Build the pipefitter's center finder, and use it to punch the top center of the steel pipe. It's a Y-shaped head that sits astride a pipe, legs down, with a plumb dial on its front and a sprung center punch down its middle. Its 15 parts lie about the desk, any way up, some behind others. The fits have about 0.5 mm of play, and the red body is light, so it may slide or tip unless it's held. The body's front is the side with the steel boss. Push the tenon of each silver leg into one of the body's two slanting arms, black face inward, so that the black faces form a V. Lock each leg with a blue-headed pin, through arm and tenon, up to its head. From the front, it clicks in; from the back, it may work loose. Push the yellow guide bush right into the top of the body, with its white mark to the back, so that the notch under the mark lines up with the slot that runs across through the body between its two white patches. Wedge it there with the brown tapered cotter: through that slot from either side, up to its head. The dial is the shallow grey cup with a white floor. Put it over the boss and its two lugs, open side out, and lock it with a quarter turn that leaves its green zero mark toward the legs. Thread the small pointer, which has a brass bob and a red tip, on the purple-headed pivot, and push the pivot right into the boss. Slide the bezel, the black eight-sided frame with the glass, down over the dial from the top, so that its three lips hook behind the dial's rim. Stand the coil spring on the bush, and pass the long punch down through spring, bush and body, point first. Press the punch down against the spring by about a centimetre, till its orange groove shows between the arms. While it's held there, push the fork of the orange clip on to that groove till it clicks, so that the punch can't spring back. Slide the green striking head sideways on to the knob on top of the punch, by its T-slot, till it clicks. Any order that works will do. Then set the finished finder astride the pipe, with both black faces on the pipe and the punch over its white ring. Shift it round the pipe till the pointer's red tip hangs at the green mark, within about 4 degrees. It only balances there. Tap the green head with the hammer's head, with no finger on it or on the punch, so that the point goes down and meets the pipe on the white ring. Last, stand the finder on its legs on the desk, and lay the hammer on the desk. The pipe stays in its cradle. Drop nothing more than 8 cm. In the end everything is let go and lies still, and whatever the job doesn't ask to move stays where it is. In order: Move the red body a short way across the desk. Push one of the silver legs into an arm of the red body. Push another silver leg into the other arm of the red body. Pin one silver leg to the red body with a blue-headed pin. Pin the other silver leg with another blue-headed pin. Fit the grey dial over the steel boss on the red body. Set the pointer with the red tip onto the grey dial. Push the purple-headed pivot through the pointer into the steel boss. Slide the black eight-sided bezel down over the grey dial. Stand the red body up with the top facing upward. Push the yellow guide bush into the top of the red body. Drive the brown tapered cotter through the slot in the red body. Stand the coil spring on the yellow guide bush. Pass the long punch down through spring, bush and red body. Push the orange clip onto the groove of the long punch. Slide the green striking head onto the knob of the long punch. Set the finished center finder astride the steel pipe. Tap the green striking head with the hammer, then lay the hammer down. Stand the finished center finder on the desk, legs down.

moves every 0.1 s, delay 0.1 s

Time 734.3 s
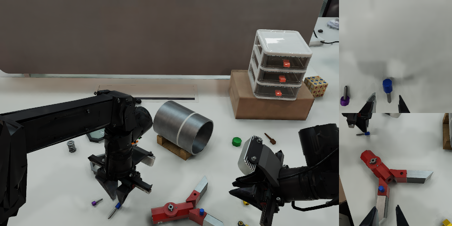C539 R533620336428560535544500590019 L470646344490598484585500448023

L500512502
L501508502
L501505502
L501503501
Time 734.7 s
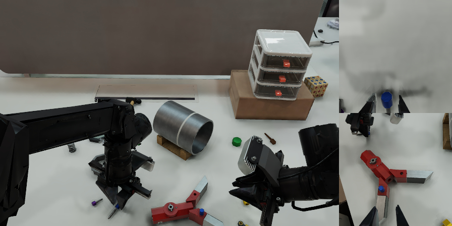C539 R533620336428560535544500590019 L470649344490598485585500448023

L501502501
L500502501
L500502501
L500502501
L500502500500500500477
L500502500500500501477
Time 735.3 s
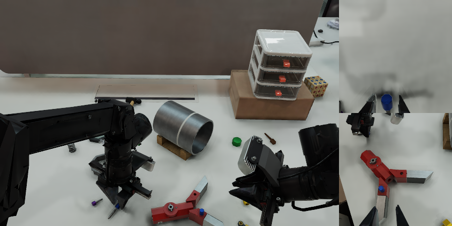C539 R533620336428560535544500590019 L470650344490598485585501448016

L500501500499500501491
L500501500499500501492
L500501500500500500492
L500501500500500500492
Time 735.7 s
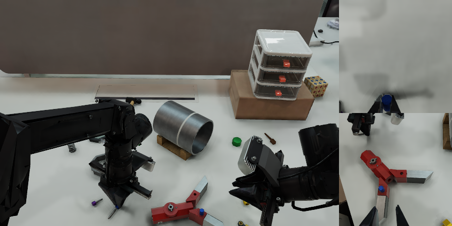C539 R533620336428560535544500590019 L470650344490598485585501448009

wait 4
L500497500
L499493500
L504486500501502496492
L510479501503505492492
L519476502505511484492
L526478502507515477492
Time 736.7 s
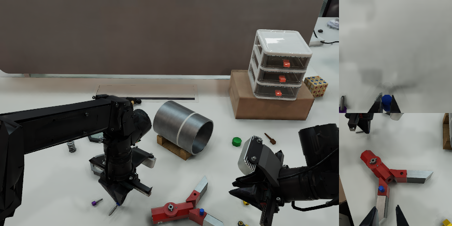C539 R533620336428560535544500590019 L471646345495599488583497445009

L533481503509520472492
L537480504511522469492
L540480505512524467492
L541479505513525465492
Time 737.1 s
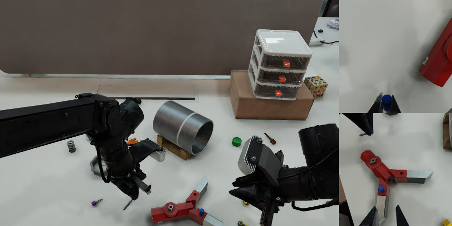C539 R533620336428560535544500590019 L482640345526597495564479426009

L541478504513526465492
L541477504513526465492
L541475503514526465492
L540475502514526465492
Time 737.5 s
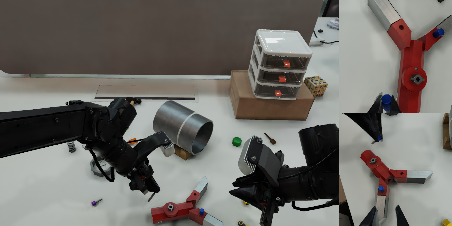C539 R533620336428560535544500590019 L495635347561579495528472408009

L539477499513526465492
L539476498513525465492
L535476499512523466492
L531478499512522468492
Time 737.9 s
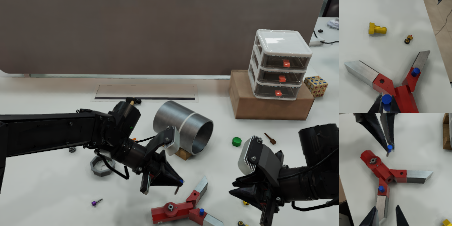C539 R533620336428560535544500590019 L508630348585550483491482402009

L522489497509517476492
L515498496506512482492
L507500499504506489492
L502498501502503493492
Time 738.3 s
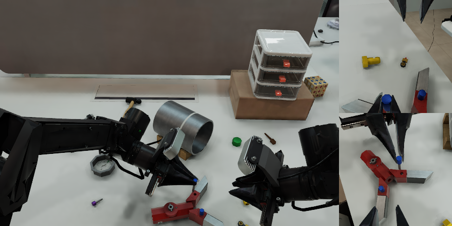C539 R533620336428560535544500590019 L515631348591531472472496404009

L501494500501502495492
L501494499500502496492
L501492499501502496492
L501492499501502497492
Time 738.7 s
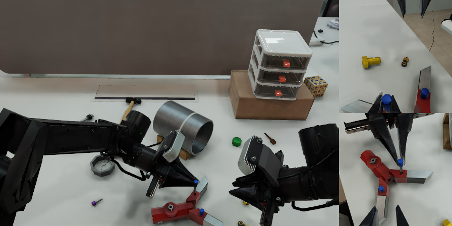C539 R533620336428560535544500590019 L515632348591530471471497404009

L501491498500501497492
L501492498500501497492
L501493499500501497492
L501493499
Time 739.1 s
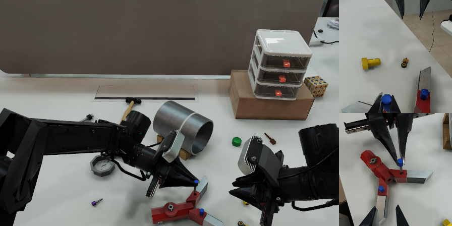C539 R533620336428560535544500590019 L515632348591528471470498405009

L501495500
L500496501
L500498501
hold
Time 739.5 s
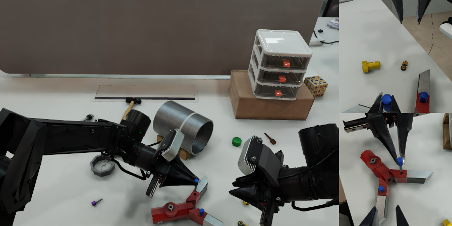C539 R533620336428560535544500590019 L516631348592527470469499405009

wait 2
L500501500
L500503500
L500504500
L500505499
L500506499
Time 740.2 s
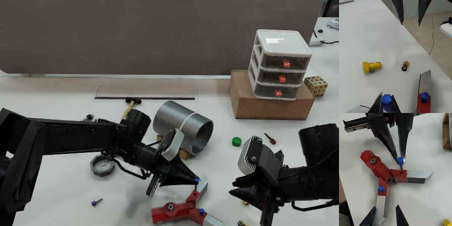C539 R533620336428560535544500590019 L516630348592527470469500405009

L499506499
L499506499
L500506499
L500506498
L499506498
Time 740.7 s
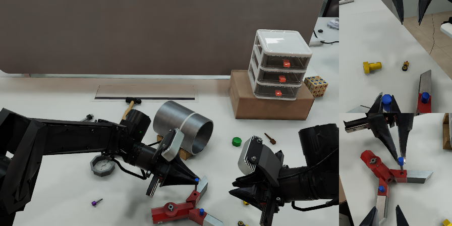C539 R533620336428560535544500590019 L516630348592527471469500405009

L499506499
L500504499
L500503499
hold
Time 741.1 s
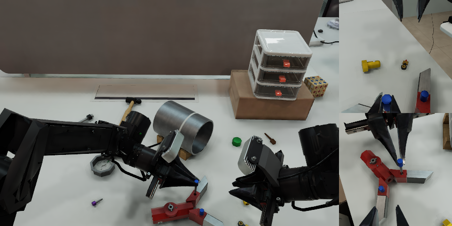C539 R533620336428560535544500590019 L516631348592527470469499405009

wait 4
L500503500
L500506500
L500506500
L500504501
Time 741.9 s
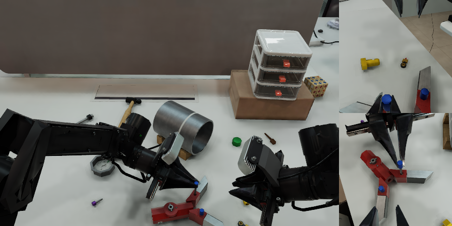C539 R533620336428560535544500590019 L516633347592527470469499405009

L500504501
L500505500
L500507500
L500509500
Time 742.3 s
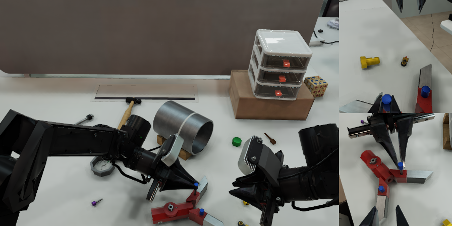C539 R533620336428560535544500590019 L516634348592526470469499405009

L500510500
L500509501
L500509501
L500509501
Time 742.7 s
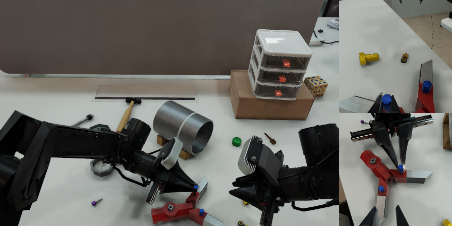C539 R533620336428560535544500590019 L516637348592526470469499405009

L500509501
L500510501
L499510501
L500510501
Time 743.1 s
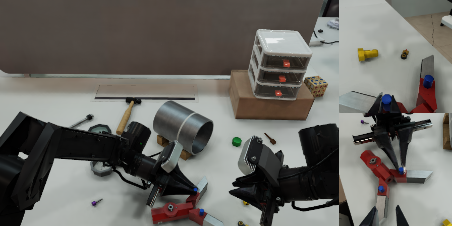C539 R533620336428560535544500590019 L515640347592526470469499405009

L500509501
L500507501
L500507501
L500507501
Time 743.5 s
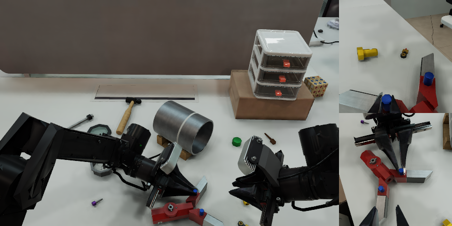C539 R533620336428560535544500590019 L515641347592524469469499405009

L500507501
L500507501
L500507501
L500507501
L500506501
L500508501501499502492
L500509501
L500510501500499501492
L500511501
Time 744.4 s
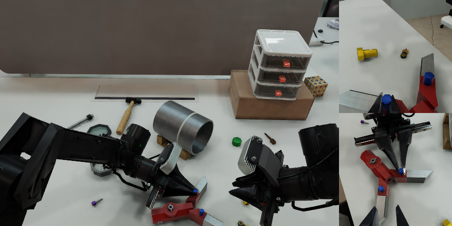C539 R533620336428560535544500590019 L515641347592523469469500405009

L500512501
L500513501501499503492
L500513501501499503492
L500513501501499504492
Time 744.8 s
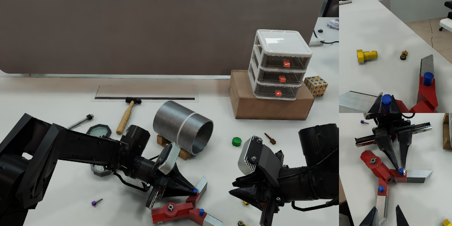C539 R533620336428560535544500590019 L515641347593520469468500405009

L500513501501498504492
L500513501501498505492
L500513501501498505492
L500513501501498505492
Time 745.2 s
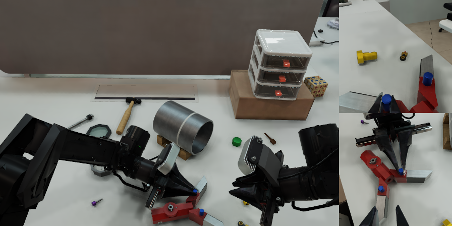C539 R533620336428560535544500590019 L515641347593519468467501405009

L500513501501498505492
L500513501501498505492
L500514501501498504492
L500516501500499503492
L500517501500499503492
L500518501501499503492
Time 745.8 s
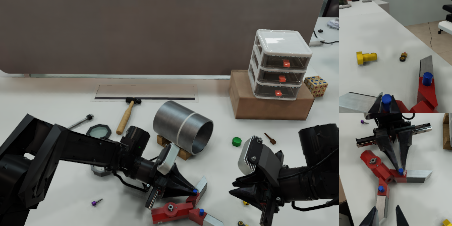C539 R533620336428560535544500590019 L515641347593517467467501406009

L500520501501498504492
L500521501501498504492
L500521501501497505492
L500520501501497506492
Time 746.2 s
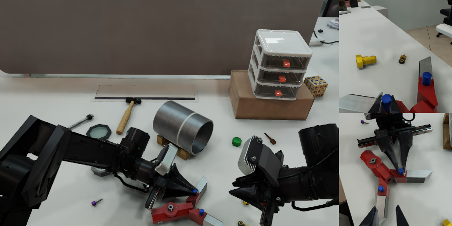C539 R533620336428560535544500590019 L515641347593513466465503406009

L500521501500497507492
L500521501500497508492
L500521501500497508492
L500521501500497508492
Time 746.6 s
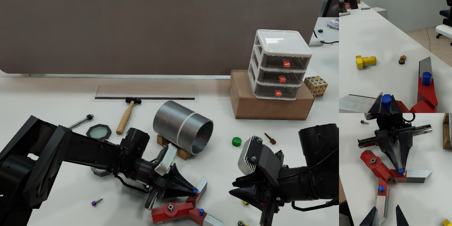C539 R533620336428560535544500590019 L515641347593512465465503406009

L500521501500496508492
L500521501501496508492
L500521501500496508492
L500521501500496508492
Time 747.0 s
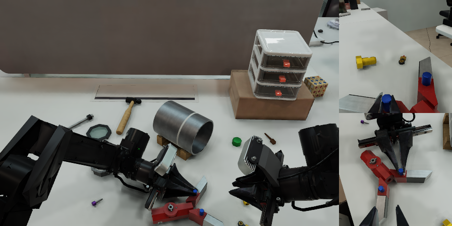C539 R533620336428560535544500590019 L515641347593512465465503406009

L500521501500496508492
L500521501500497509492
L500521501500497509492
L500521501500496508492
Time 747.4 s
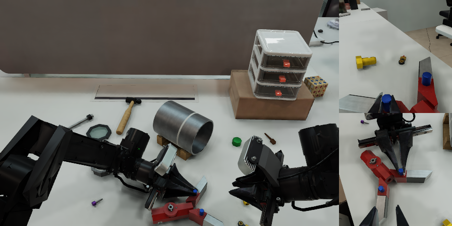C539 R533620336428560535544500590019 L515641347593512465465503407009

L500521501500496508492
L500521501500496508492
L500521501500496509492
L500521501500496509492
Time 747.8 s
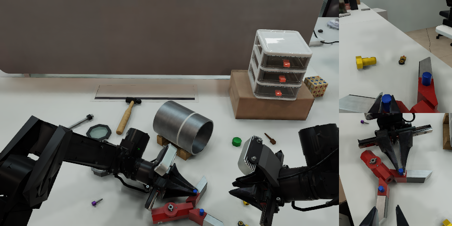C539 R533620336428560535544500590019 L515641347593512465465503406009

L500515501501496509492
L500509501501496509492
L501504500500497508492
L501499499500498506492
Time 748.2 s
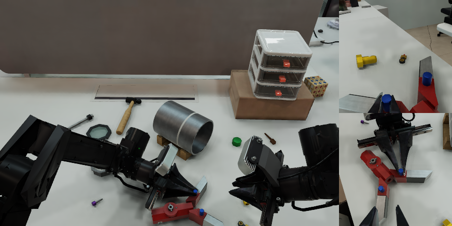C539 R533620336428560535544500590019 L516641347593515467466503406009

L501493499499499505492
L500488499499499503492
L500484498
L500480499
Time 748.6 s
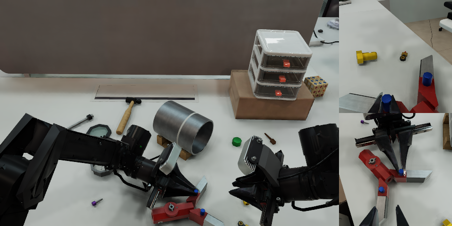C539 R533620336428560535544500590019 L516640347593521469468500405009

L500476499
L499473499500502496492
L500471499500502494492
L500470499501503493492
